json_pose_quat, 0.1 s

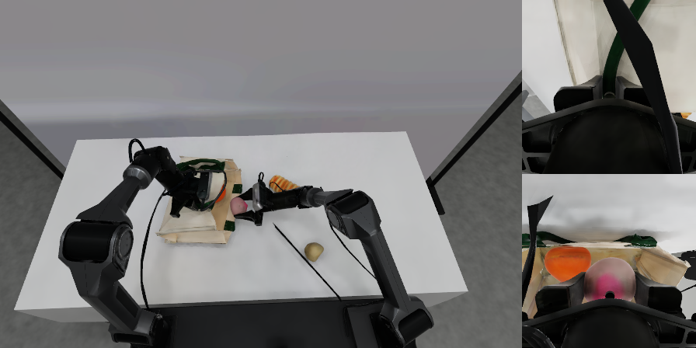R 376 98 72, 2 94 -34, -100 2 -1, 57. L 328 217 188, -3 -25 -97, 97 -25 4, 15. Camera -85 32 987, 54 -1 -84, -2 -100 0
{"right": {"position": [0.376, 0.098, 0.072], "rotation": [0.412, -0.575, 0.584, 0.398], "gripper": 0.057}, "left": {"position": [0.328, 0.217, 0.188], "rotation": [0.092, 0.785, 0.606, -0.088], "gripper": 0.015}}

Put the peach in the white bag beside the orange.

{"right": {"position": [0.375, 0.143, 0.067], "rotation": [0.421, -0.564, 0.574, 0.419], "gripper": 0.035}, "left": {"gripper": 0.000}}
